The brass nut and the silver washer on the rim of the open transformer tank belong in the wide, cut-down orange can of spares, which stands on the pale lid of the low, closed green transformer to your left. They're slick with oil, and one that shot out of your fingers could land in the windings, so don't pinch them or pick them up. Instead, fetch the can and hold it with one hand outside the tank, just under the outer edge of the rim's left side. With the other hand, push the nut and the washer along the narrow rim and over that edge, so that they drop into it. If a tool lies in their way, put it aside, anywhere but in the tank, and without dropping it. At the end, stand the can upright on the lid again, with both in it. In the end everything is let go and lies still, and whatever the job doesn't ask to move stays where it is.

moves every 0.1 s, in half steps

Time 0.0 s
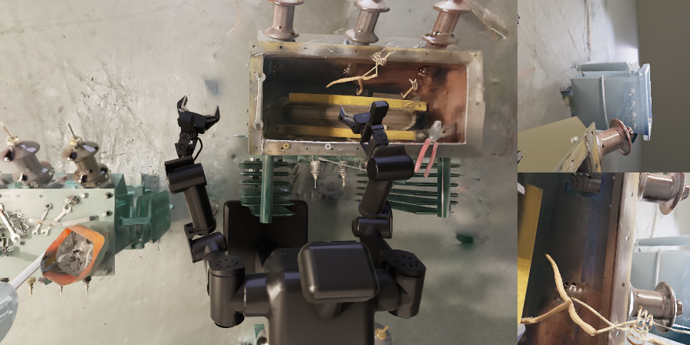C585 R615749321491559580599497513107e625742205 L475748324527526593596498473107e481746191

R494500498500498500500 L486502493498496500500
R490498496498496500500 L475502485498492500500
R477494487498490500491 L442506465496480500500
R467490482498486500491 L418512450492470498500e476500449
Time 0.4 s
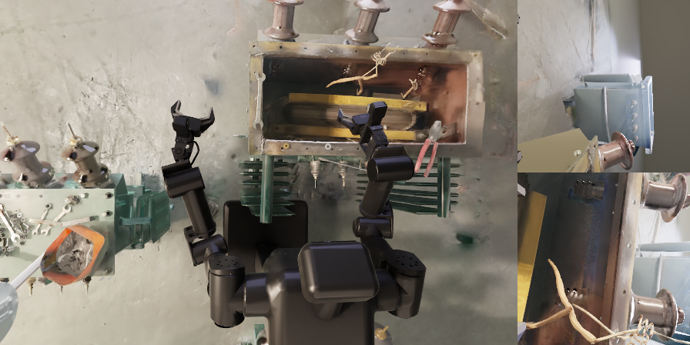C585 R612749320488560579598498517103e626741205 L467748320517528595599497483107e481746188

R457488478496484498483 L395514435490464498500e471498441
R449490474494480498488e528490509 L379516424488462501500
R445484473496478498482e529488513 L375516424488458499500
R455484474496480496488 L377514424488458499500
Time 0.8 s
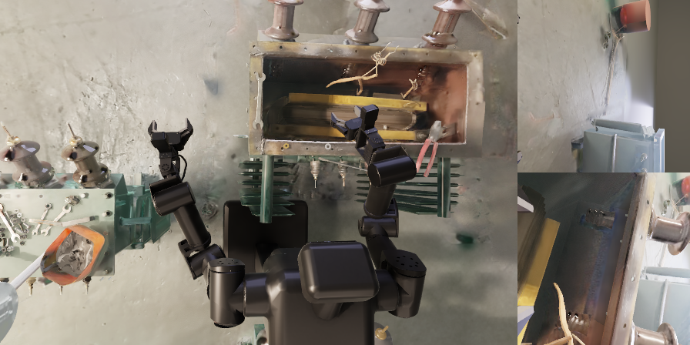C585 R604748315479563575596498529086e630740206 L446750308493534594600496508107e479746180

R449484476494480498483 L380512422490458500500e490496465
R451486478494482500488 L380512420490458498500e486496467
R463486480494486498483 L382514412488460497500
R471488481494490496488 L388508413490458498500
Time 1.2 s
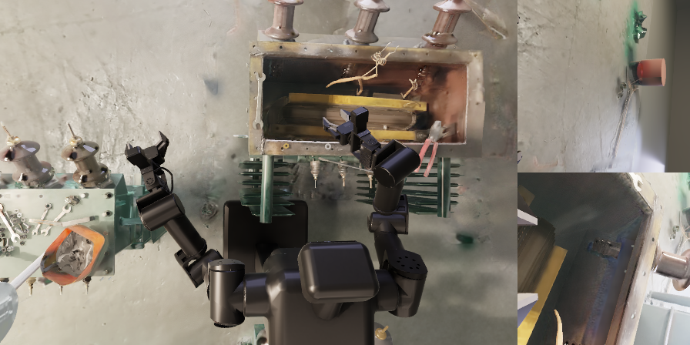C585 R592745308469567567591500542063e638735211 L418753289464543583591497542107e478746174

R471490481492492496483 L396510409492458496500
R469492481490492498488 L400510407492460496500e497498486
R469490483488496497485 L403508401492460496490e491496484
R469490481486498495490e510468541 L403508393492462496490
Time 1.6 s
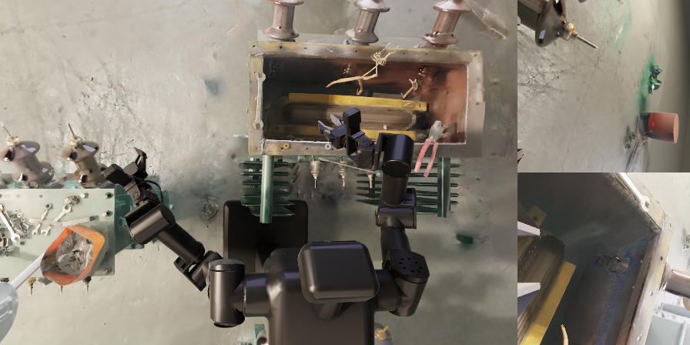C585 R586744304467572562589501546047e641731216 L400755272445548568577498564105e479746173

R471492481484500495489e500472540 L411508390494462494482
R473494483484502493493 L417508388494462492488
R471494483482504495492 L423508386494462492483
R471494479480506495494e526454535 L425506382496462492489e490498498
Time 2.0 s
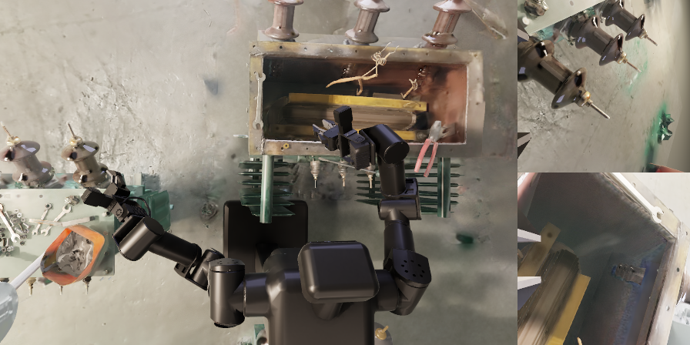C585 R578742298470581551590506543034e642724224 L381757246430555546554498584082e479746174

R477498479480510493492e532448536 L428510374496462490483e484496495
R481498479480510489494 L422508362494460492488
R479498477477512489492 L428504364494462492483
R477496479476516491494 L434506367494462492489
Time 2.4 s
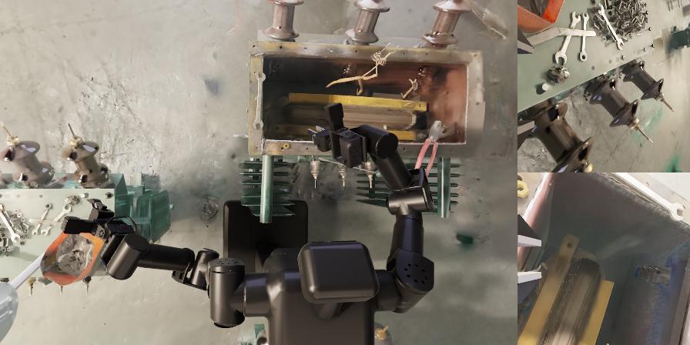C585 R574742294477589540593508535026e645717230 L369759223425561527533499594065e476745174

R483496481478516489491 L440506369494464494485
R487494481478516489494e522412543 L448506375494466492490
R489494481478516489491e510414541 L456508376492468492491
R491492484480516489494 L462506382492470494500e469486484
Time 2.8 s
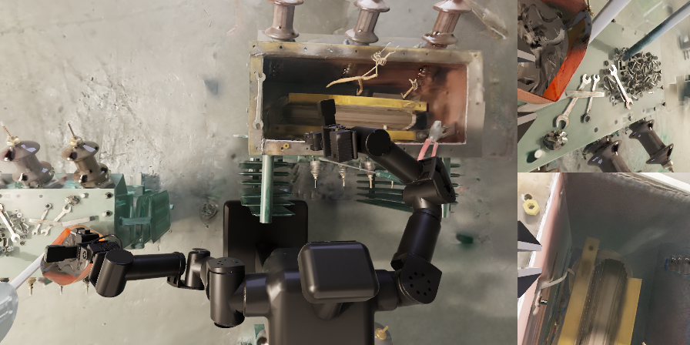C585 R570741289487596525597508521016e649701238 L358761196425566505509503600050e470743175

R489494483480516489493 L470508382490472494500e475488479
R485494483480516489495e484432531 L474508381490474496500
R485494485480514491495 L478510381490474496500
R487492487482514491500 L482512379488474493500
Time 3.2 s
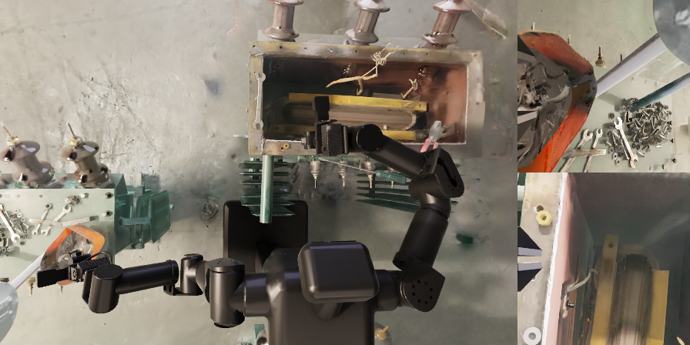C585 R567741284495600508600504507006e645689244 L352764169429569483487511599048e465740171

R491496488484512491500e481454519 L483506395490478494495
R492496492488510493500 L486504413492482496495
R496496496494506496496 L491502443496488498500
R496498496496504498500e494468508 L494502464498492498500
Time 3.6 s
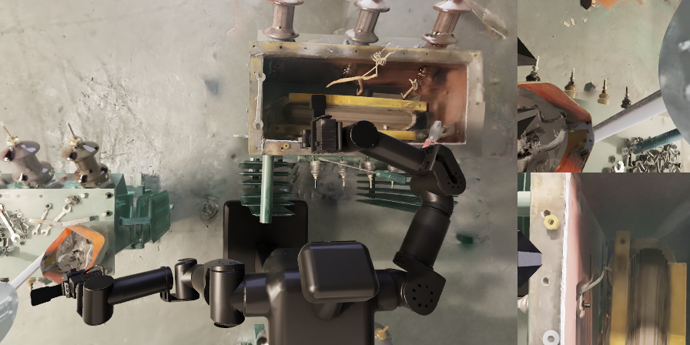C585 R565740281499600500600501500000e643683247 L350765154434570473477516596043e461738168

Re496470506 L497500484
R504496504 L498498494
hold
hold
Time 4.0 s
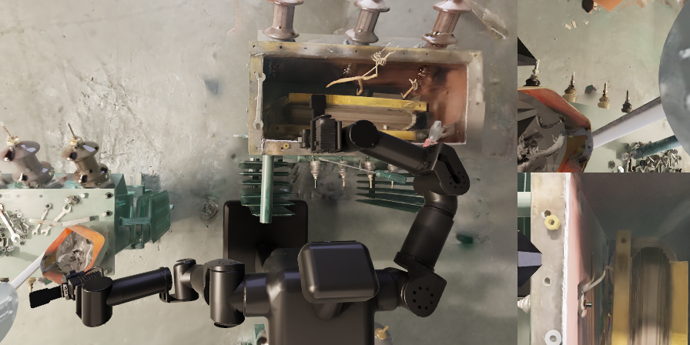C585 R565740282500600500600500499000e642680247 L350765153434570472476516596043e461737167

hold
L492502496
L486506495
L478512493
L470518491
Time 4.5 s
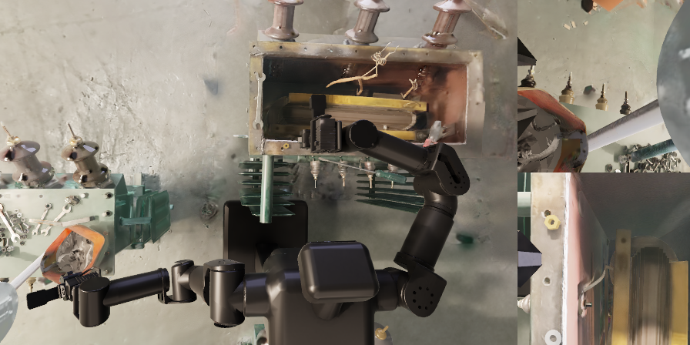C585 R565740282500600500600500499000e642680247 L346767152434570471475516596043e459736167

L474532491498500500495
L480542493498500500495
L488550497500500498494
L492548498
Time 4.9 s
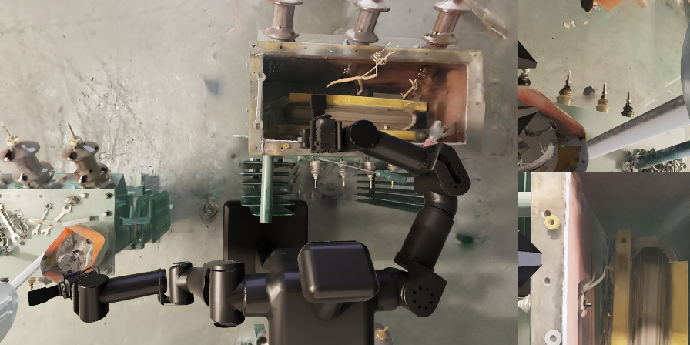C585 R565740282500600500600500499000e642680247 L342775150434570471475516595037e458735166

L496536500
L498526500
L500514500500500500490
L502508500500500500490
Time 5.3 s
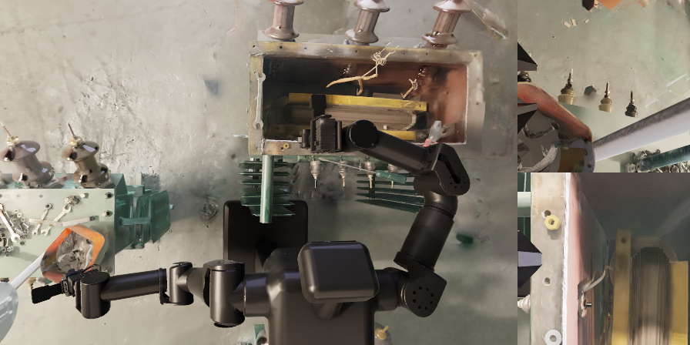C585 R565740282500600500600500499000e642680247 L341779150434570471474516595030e458735166

L502506502500502500467
L502506502500502498472
L502504500500500498485
L502504502500500500489
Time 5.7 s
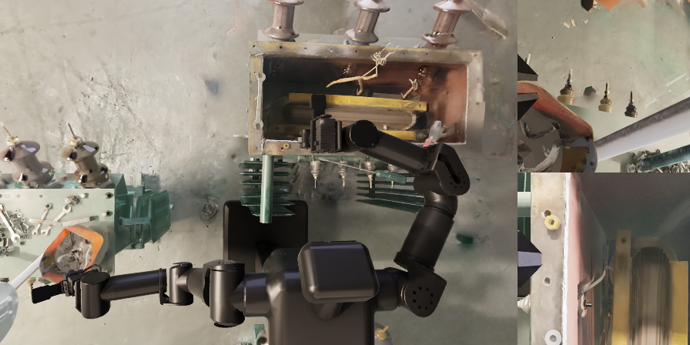C585 R565740282500600500600500499000e642680247 L341779150434569470475517595012e458735166

L504504502500500500489
L502504502500500500489
L504498502
L506492500
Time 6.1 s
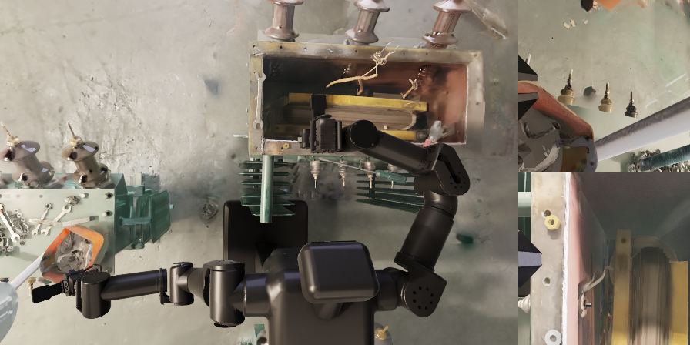C585 R565740282500600500600500499000e642680247 L342779150434569470475517595012e458735166

L508478500
L508462500
L504452500
L500450500
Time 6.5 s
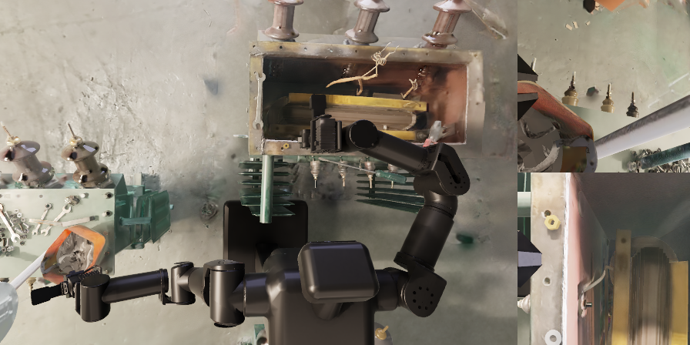C585 R565740282500600500600500499000e642680247 L345774150436571471475517595012e459736166

L500462498
L498472498
L496480500
L494486500
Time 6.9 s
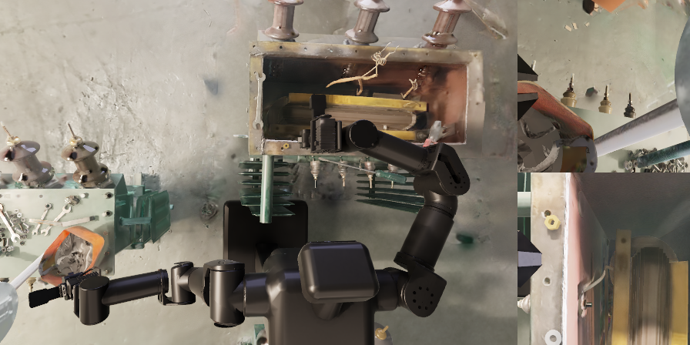C585 R565740282500600500600500499000e642680247 L346771150435570471475517595012e459736166

L494488500
L494488500
L494488500
L494488500
L494492500
L496494500
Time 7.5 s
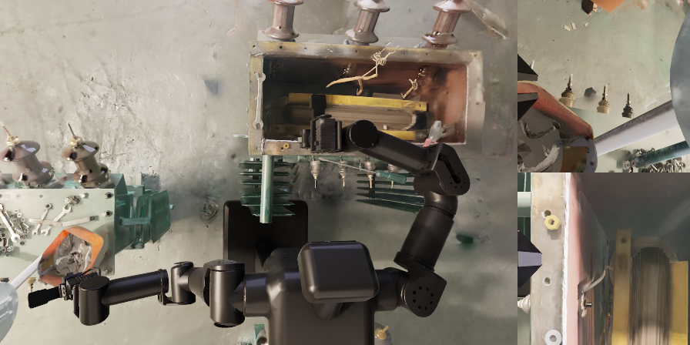C585 R565740282500600500600500499000e642680247 L345770150435570470475517595012e459736166

L498494500
L498496500
hold
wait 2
L506498508500502500490
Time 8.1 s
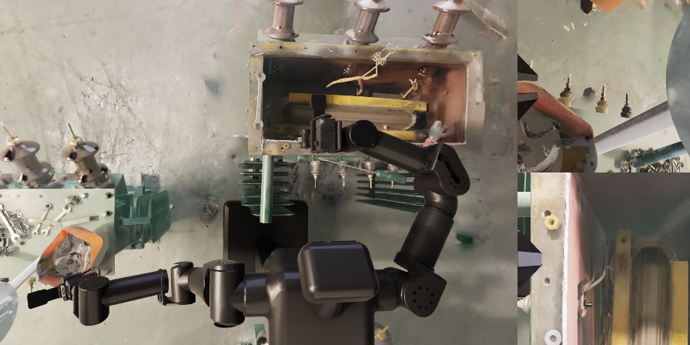C585 R565740282500600500600500499000e642680247 L345770150434570470475517595012e459736166

L511498517
L528496539500508500490
Re498470504 L543498558500512498490
Re498464504 L556494581498516500490
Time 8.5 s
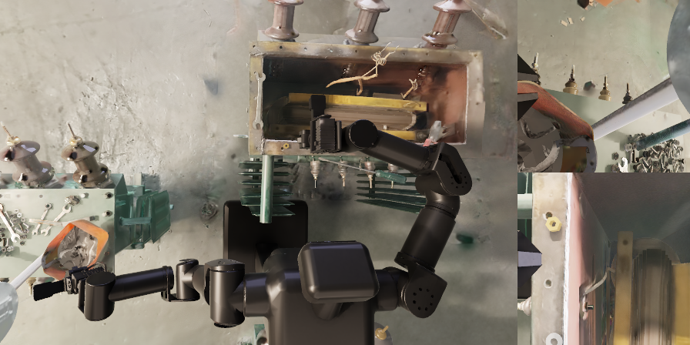C585 R565740282499600500600501499000e642678247 L351767158433569474480517597012e464739168

R504498504 L566490595496518502490
L571492605498522500490
L573492604498522500490
L575494606498524500490
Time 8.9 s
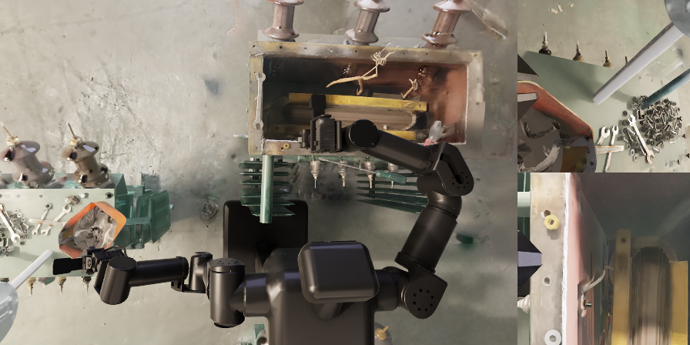C585 R565740282500600500600500499000e642676248 L364764178429568482495520598012e474744172

Re496472502 L579498612500526500490
Re496472502 L586502618500528500490
R504498502 L590504620500530500490e554512495
L594508625500534498490e549508488
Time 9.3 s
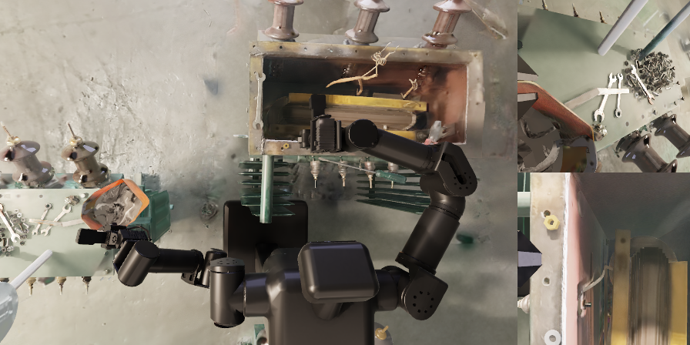C585 R565740282500600500600500499000e642673248 L381764203426567498515519597012e484747172

L593510617498534498490
L595510617498534498490
L591510610498534500490
L591510610498532500490
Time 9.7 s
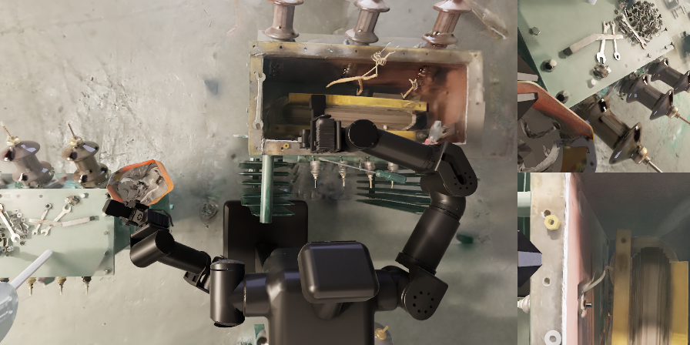C585 R565740282500600500600500499000e642673248 L397764224427567513534520592012e488747167

Re496486502 L596512621498534498490
Re496486502 L604510629500536498490e492500506
L608506633502538500490e484498509
L602508619500534500490
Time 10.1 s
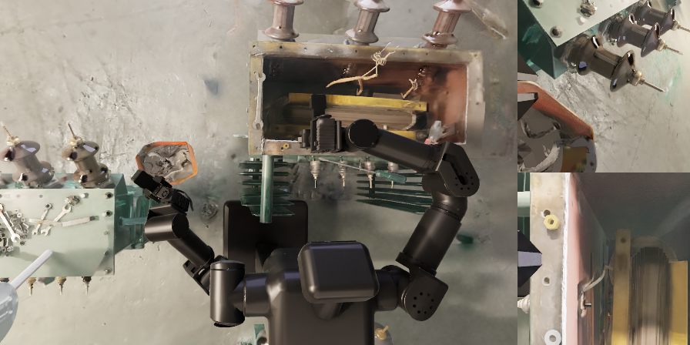C585 R565740282500600500600500499000e642671248 L417766249433567530556520580012e487747168

L601510607498530500490
L596506597500526498490e483500525
L592506586502524498490e479498521
R498502500 L587508570500520500490
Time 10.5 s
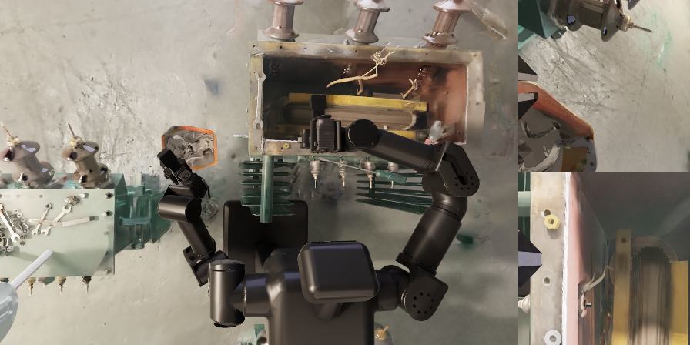C585 R565740282500600500600500499000e642671248 L438768270440568543571520567012e484747174

R498504500 L589508562500518500490
R494512500 L595506559502516498490e501502524
R492518500 L600508553500512498490e499500524
R490528500 L592508540500512500490
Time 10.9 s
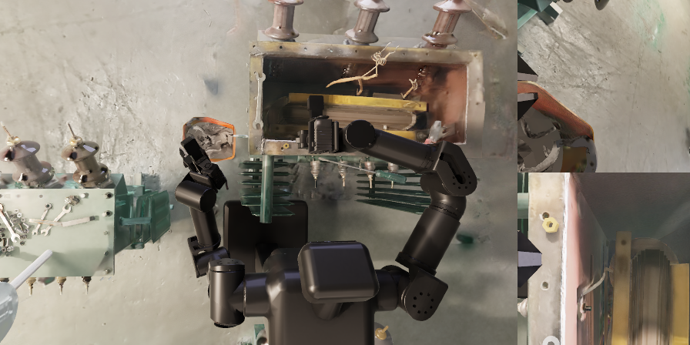C585 R563742282499600500600501499000e641672248 L456769280444568548577520560012e485747178

R488534499 L587504532500510500490
R488536497 L579502518
R488536497 L576500512e520502507
R490530500 L564498505e508502502
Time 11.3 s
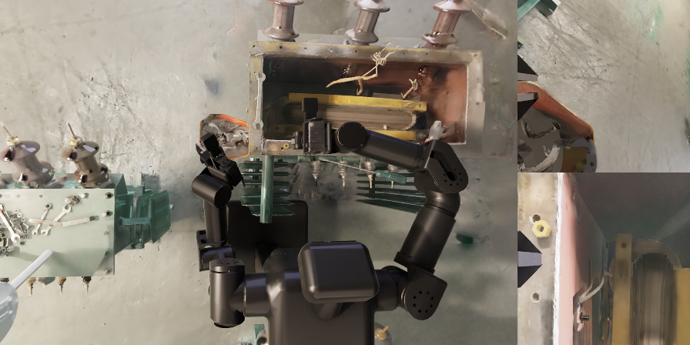C585 R561748281500600500600501499000e638675249 L470770283446568549579521558012e489748180

R490526498 L550500504
R494518500 L532500504
R496514498 L524500503
R500508500 L514498503
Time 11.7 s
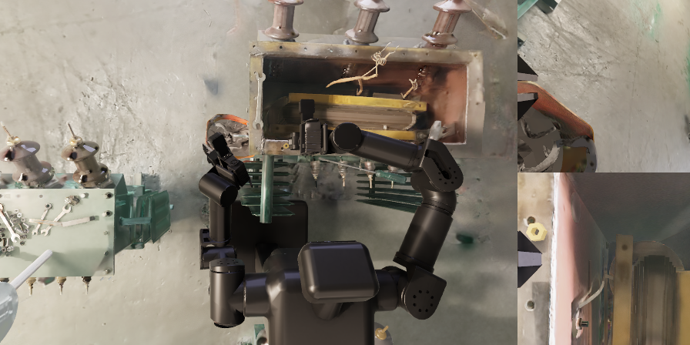C585 R560751281500600500600500499000e636676250 L475770283446568550579521558012e490748181

R500506500 L510498502e496500500
L506498502e494500500
L504498502
L504498502
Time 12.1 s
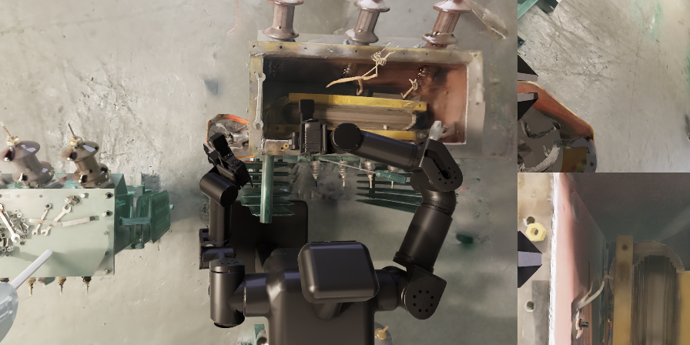C585 R559751281500600500600500499000e636676250 L476770283446568549579521558012e489748181

L504498502
hold
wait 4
R500510500e498504500
R500528500e494512502
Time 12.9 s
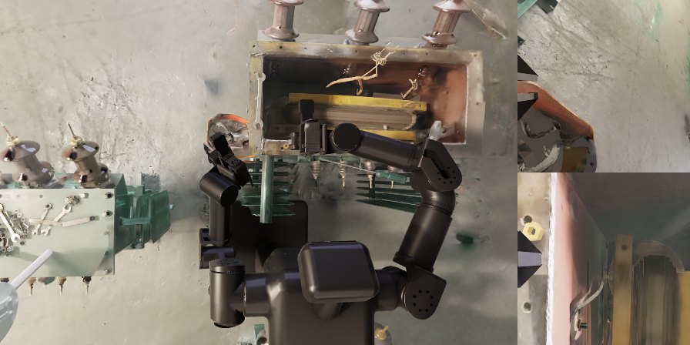C585 R559752282499600500600501499000e636677250 L476769284446568550579521558012e489748181

R502534498e494516502
R502520498e496510500
R500506498
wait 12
R500500498
R500496498
R496496500
R490496500
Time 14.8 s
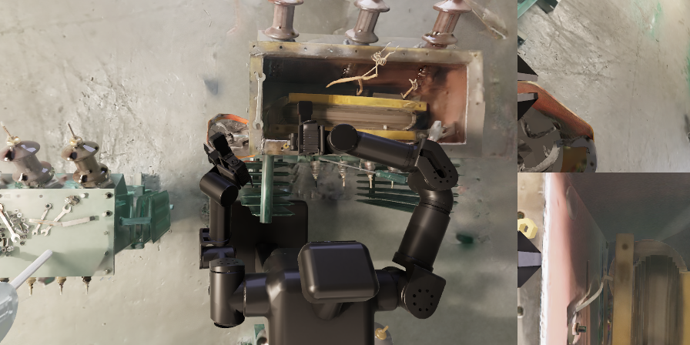C585 R559756281500600500600500499000e635678250 L476769284446568550579521558012e489748181

R480498499
R474498501500498500500
R466498500498496500500
R462498498498494500500
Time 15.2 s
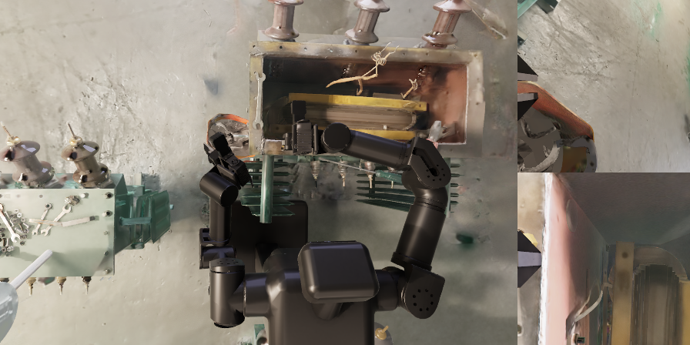C585 R554756282500600500600500501000e630679251 L476769284446568550579521558012e489748181

R452498498500498500500e464518506
R446498497e458522506
R438498495500510504500
R436498497500516504500
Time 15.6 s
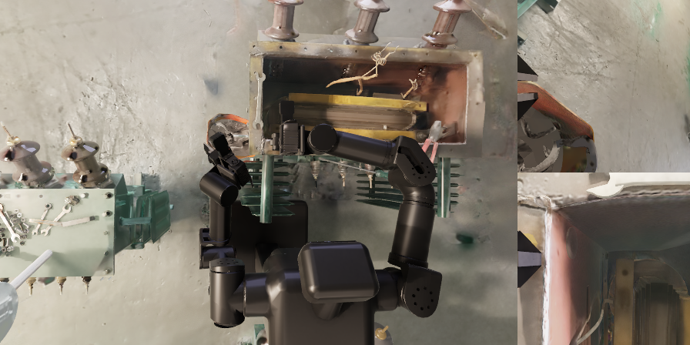C585 R543756281499600500600501497000e622682253 L476769284446568550579521558012e489748181

R438498497500518504500
R442498499500520506500
R448498500500520506500e468532496
R452498500500520506500e470534495
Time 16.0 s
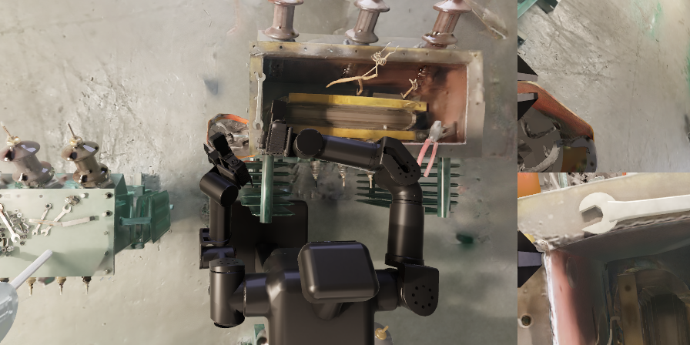C585 R532756282496600502598504482000e614686253 L476769284446568550579521558012e489748181

R452500500498520508500
R456498504500518508500
R462496506502518506500
R464498506502516504500
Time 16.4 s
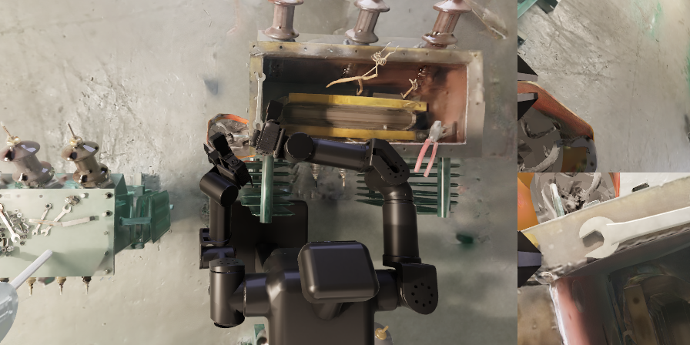C585 R524756283492600503595508469000e608689252 L476769284446568550579521558012e489748181

R464498506502514504500e468520492
R466498508500516504500e470522493
R474500503498512504500
R482498503500508502500
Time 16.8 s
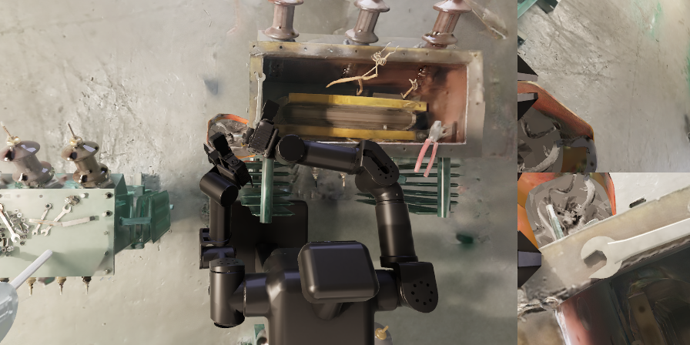C585 R518756284491599504592510461000e603692251 L476769284446568550579521558012e489748181

R502488500
R516480497
R544468498500498500500
R562460499500496500500
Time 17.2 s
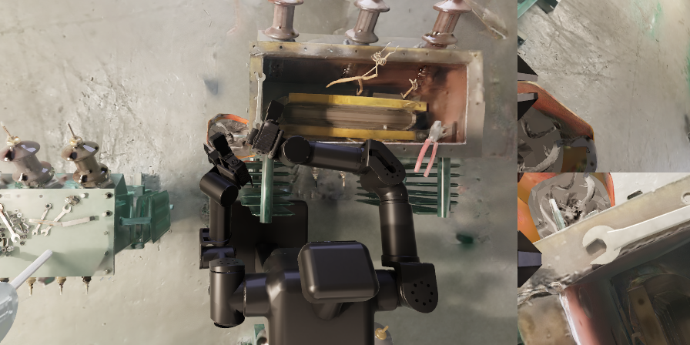C585 R523753283491600504591510461000e609691251 L476769284446568550579521558012e489748181

R594470500500490498500
R616484498500482496500
R632492500498482494500
R634494498498482494500
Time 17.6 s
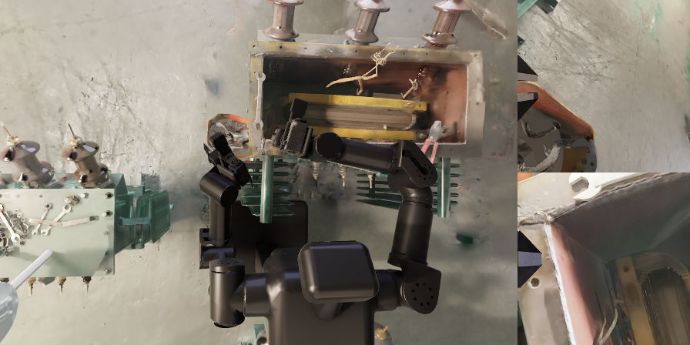C585 R543750282493600502595508471000e627689251 L476769284446568550579521558012e489748181

R636494498500482496500
R636494498500482496500
R636494498500482494500e594456460
R634494498498482494500e586452458
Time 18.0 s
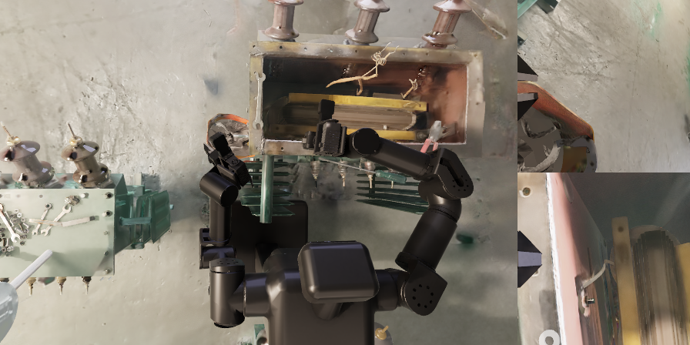C585 R573750281496600500599504488000e650683242 L476769284446568550579521558012e489748181

R636490500500482494500
R634492502500482494500
R602506503500488496500
R570516503
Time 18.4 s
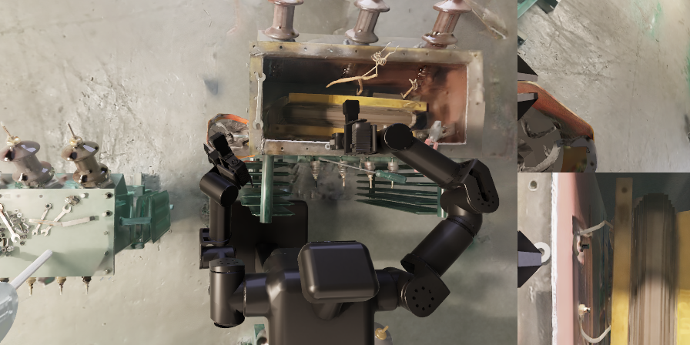C585 R596750281499600500600501499000e662678234 L476769284446568550579521558012e489748181

R538518500e515482489
R520516499e504482498
R510502504
R504498504
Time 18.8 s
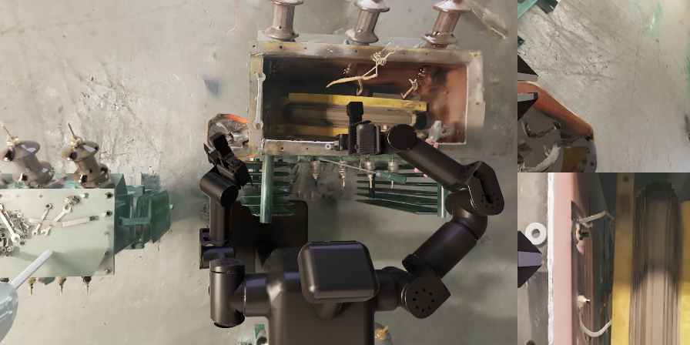C585 R600753281499600499600501499000e664677233 L476769284446568550579521558012e489748181

R502496502
R500496502
R500496502
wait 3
R500508500e498512500
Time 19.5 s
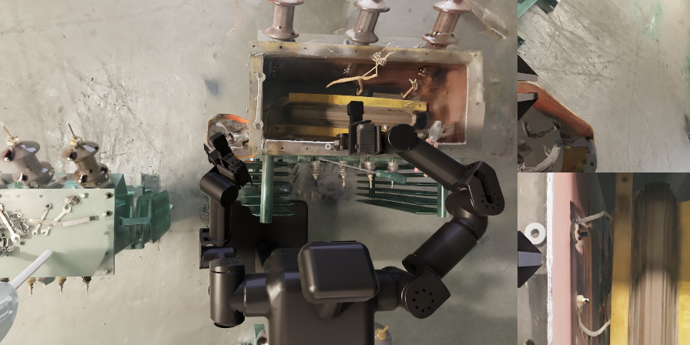C585 R600753281499600500600501499000e664676233 L476769284446568550579521558012e489748181

R498526498e498538498
R498534496e498546496
R498522494e498528498
R498508498
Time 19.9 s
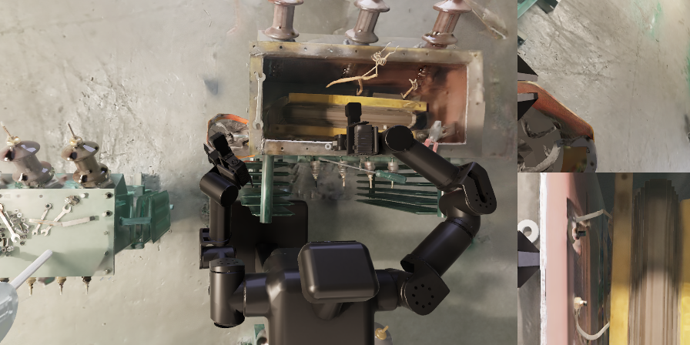C585 R600756281499600500600501499000e664682232 L476769284446568550579521558012e489748181

R500504498
R500504498
R500504498
R500504498
R500504498
R500504498
R500504498
R500504498
R500504498
R500504498
R500504498
R500504498
R500502498
R500498498
R496498498
R490498498
R478498499e487482515
